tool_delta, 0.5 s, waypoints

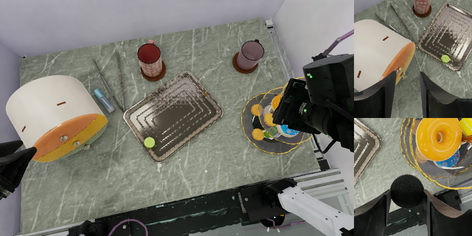R 271 466 134, 12 85 51, 97 1 -25, 44. L -306 386 42, 32 42 85, 93 0 -36, 34. Camera 761, 0 97 26, 100 0 0

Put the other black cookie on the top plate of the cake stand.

R513565493497517505492 L500500500500500500501
